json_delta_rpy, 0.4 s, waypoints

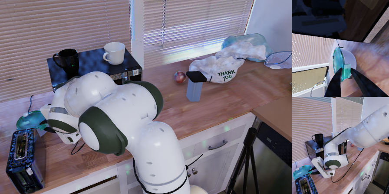R 677 288 88, 68 57 -45, -35 -29 -89, 27. Camera -191 181 848, 71 -34 -62, -43 -90 0

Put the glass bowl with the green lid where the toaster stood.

{"arm": {"position": {"x": 1.0, "y": 4.5, "z": -12.6}, "rotation": {"roll": 0.9, "pitch": -1.5, "yaw": -0.2}, "grip": 0.00}}
